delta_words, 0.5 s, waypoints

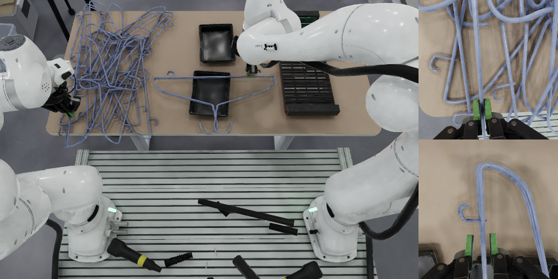R 143 876 672, 1 100 1, 1 1 -100, 20. L -485 892 508, 0 100 0, 100 0 5, 4. Camera 945, 0 91 42, 100 0 0

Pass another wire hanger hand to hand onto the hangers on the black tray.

R left 47 up 45 away 15 tipaway 0 open 1 L up 34 away 3 cw 3 close 4
